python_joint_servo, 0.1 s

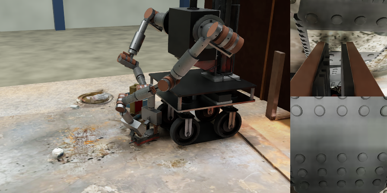R joints -57 97 10 -62 33 75 62, 190 -37 58, -1 1 -100, 35 -94 -2, 66. L joints -122 -115 121 -22 -39 71 -60, 284 3 65, -51 -31 -80, 44 -90 7, 7. Camera 867 1671 958, -33 -88 -34, -94 35 0
right.servo_j([-0.997, 1.700, 0.174, -1.086, 0.571, 1.313, 1.083])
right.gripper.move(0.066)
left.servo_j([-2.132, -2.003, 2.111, -0.392, -0.673, 1.243, -1.043])
left.gripper.move(0.007)

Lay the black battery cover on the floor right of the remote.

right.servo_j([-0.992, 1.696, 0.175, -1.109, 0.574, 1.330, 1.091])
right.gripper.move(0.061)
left.gripper.move(0.006)
